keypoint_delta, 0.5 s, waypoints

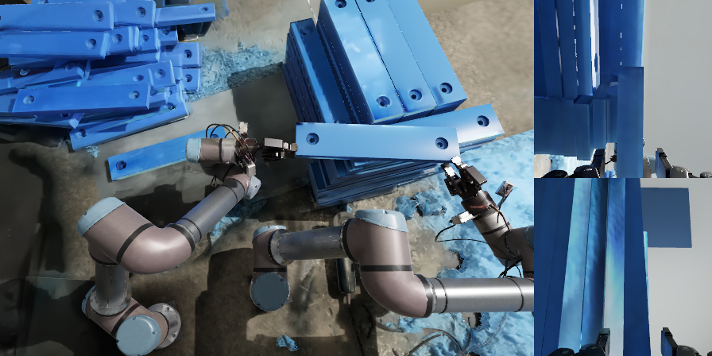R 553 910 318, -43 -1 90, 1 -100 0, 51. L 80 909 355, 100 0 -1, 0 -100 0, 50. Camera 1265, 0 96 29, 100 0 0

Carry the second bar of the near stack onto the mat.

R489499521500496501500505501 L530500498501504501501495501
